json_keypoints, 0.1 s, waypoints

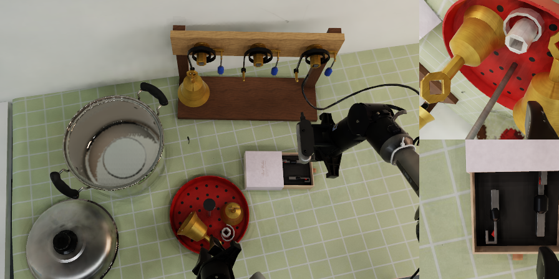R 344 -208 81, 3 24 -97, 99 -15 -1, 14. L 173 59 74, 69 1 -72, -52 70 -49, 26. Camera 95 74 987, 33 -5 -94, -15 -99 0
{"right": {"points": [340.5, -236.9, 197.2, 327.0, -205.1, 81.1, 360.2, -210.2, 80.7]}, "left": {"points": [90.2, 57.8, 160.8, 161.2, 75.5, 63.0, 185.3, 43.2, 85.5]}}

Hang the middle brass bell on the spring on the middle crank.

{"right": {"points": [339.8, -236.0, 197.0, 327.2, -205.2, 80.5, 360.0, -210.2, 80.4]}, "left": {"points": [85.1, 62.0, 147.8, 157.5, 81.4, 51.3, 179.3, 46.4, 71.6]}}
